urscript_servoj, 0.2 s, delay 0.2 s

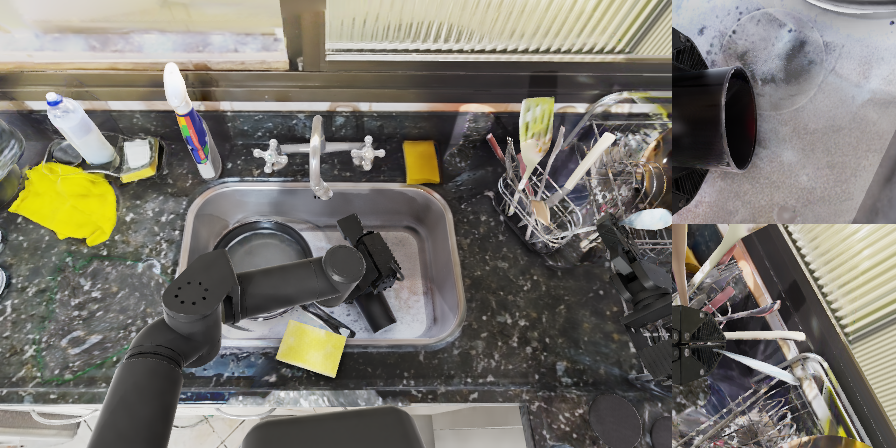R joints 35 -40 -53 -125 -91 35 -11, 452 -508 329, 97 0 -26, -12 -89 -45, 3. L joints -69 1 -99 -69 159 -7 74, 427 -90 20, 3 2 -100, 42 -91 0, 73. Camera 124 -2 1015, 44 -2 -90, -2 -100 1
servoj([0.6044, -0.6910, -0.9236, -2.1750, -1.5798, 0.6033, -0.1851]) # right
rq_move(249) # right
servoj([-1.2101, 0.0204, -1.7225, -1.2069, 2.7731, -0.1233, 1.2873]) # left
rq_move(83) # left

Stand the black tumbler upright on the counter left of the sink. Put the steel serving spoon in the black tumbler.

servoj([0.6091, -0.7005, -0.9607, -2.1727, -1.6100, 0.6286, -0.1911]) # right
rq_move(255) # right
servoj([-1.2271, 0.0250, -1.7115, -1.2315, 2.7812, -0.1332, 1.3108]) # left
rq_move(136) # left
